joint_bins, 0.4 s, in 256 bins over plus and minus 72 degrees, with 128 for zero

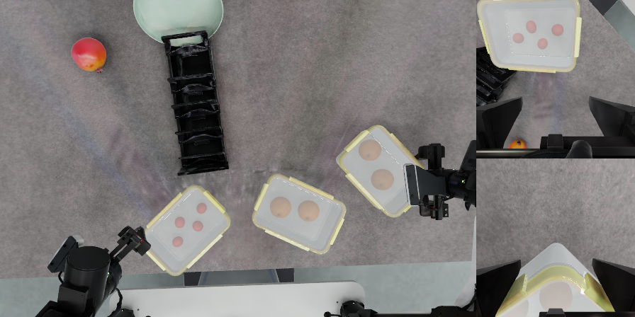R joints -26 120 92 -67 -6 -116, 348 -446 40, -2 13 -99, -100 0 2, 92. L joints -18 75 73 -73 -1 -60, 248 223 176, 23 -7 -97, -65 73 -21, 92. Camera 447 -16 856, -4 0 -100, -3 -100 0

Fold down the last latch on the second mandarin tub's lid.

126 129 134 122 128 125 254 128 128 128 128 128 128 254
